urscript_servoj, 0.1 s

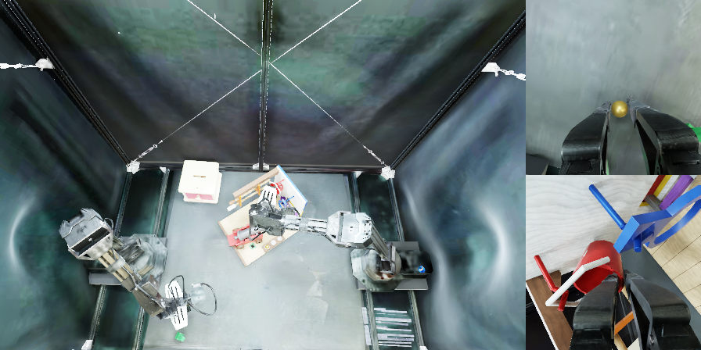R joints -12 31 -15 -47 90 -161, 245 -50 155, 68 -33 -65, -62 22 -75, 4. L joints -47 -7 49 20 44 -83, -154 259 53, 10 -23 -97, -93 -37 -1, 15. Camera -209 9 1248, 44 -1 -90, 2 -100 2
servoj([-0.2090, 0.5468, -0.2644, -0.8154, 1.5649, -2.8120]) # right
rq_move(237) # right
servoj([-0.8197, -0.1171, 0.8586, 0.3509, 0.7685, -1.4448]) # left
rq_move(193) # left

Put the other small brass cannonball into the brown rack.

servoj([-0.2085, 0.5543, -0.2575, -0.8173, 1.5589, -2.8018]) # right
rq_move(255) # right
rq_move(255) # left
